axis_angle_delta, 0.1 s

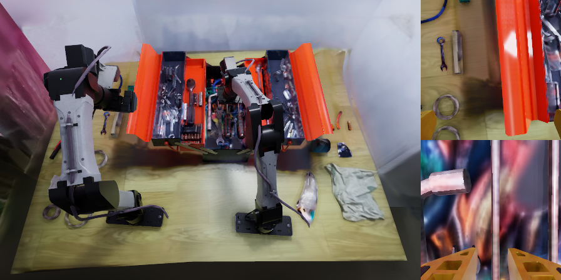R 489 -81 87, 32 7 -95, 4 -100 -6, 23. L 272 279 317, 48 1 -87, 0 -100 -1, 94. Camera -182 -37 913, 50 2 -87, 6 -100 2

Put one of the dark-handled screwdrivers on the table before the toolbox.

right position: -0.3 -0.1 -2.1; rotation: -0.34 0.94 0.00 2.7; gripper: 1.7
left position: 0.0 0.0 0.0
